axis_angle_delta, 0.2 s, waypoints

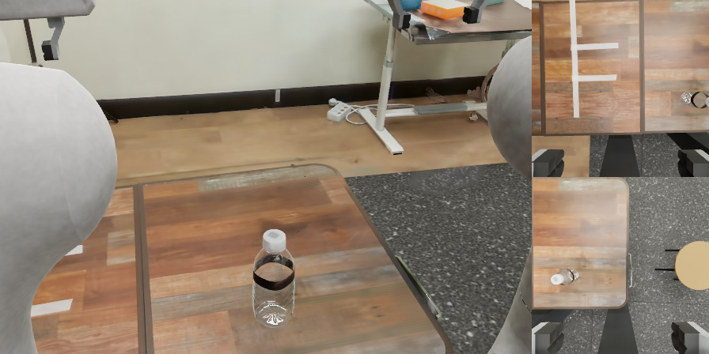R 328 -250 454, -2 -1 -100, 1 -100 1, 78. L 327 243 446, -2 -1 -100, -1 -100 1, 78. Camera -279 96 636, 83 -18 -52, -22 -98 0

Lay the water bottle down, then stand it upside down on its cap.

left position: 0.1 -0.6 -0.7; rotation: -0.63 0.41 0.66 2.9
